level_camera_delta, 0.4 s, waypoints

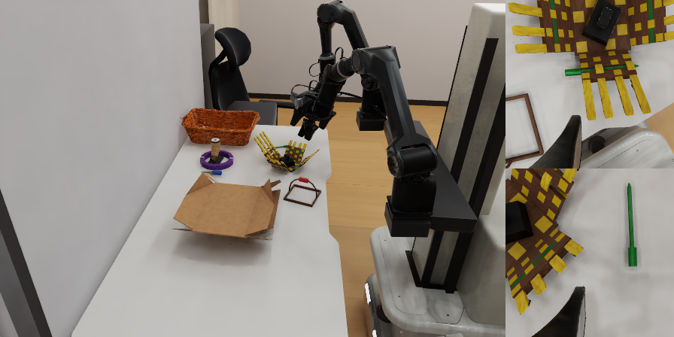R 177 675 1524, -50 86 -11, -20 0 98, 99. L 215 597 1323, -19 96 18, 59 -4 81, 98. Camera 758, 0 49 87, 100 0 0

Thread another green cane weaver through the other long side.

R500500500500501500501 L486501491497500502502
